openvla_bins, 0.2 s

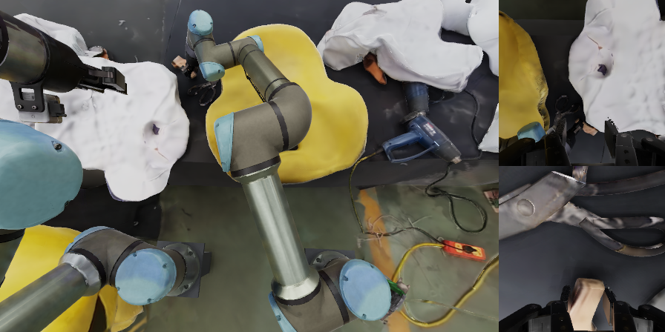R -260 -424 943, -36 8 93, -64 70 -31, 38. L -292 -166 440, 3 -12 99, -100 -4 2, 45. Camera 750, -2 -37 -93

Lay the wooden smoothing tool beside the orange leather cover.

128 129 131 128 128 128 16 128 128 128 128 128 128 130
